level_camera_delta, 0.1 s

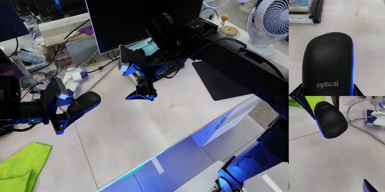R -50 368 315, -74 66 -8, -16 -6 99, 88. L -218 434 275, 67 57 47, 57 1 -82, 59. Camera 600, 0 80 60, 100 0 0

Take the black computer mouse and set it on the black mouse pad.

R488498495497492498500 L517494496502511495460
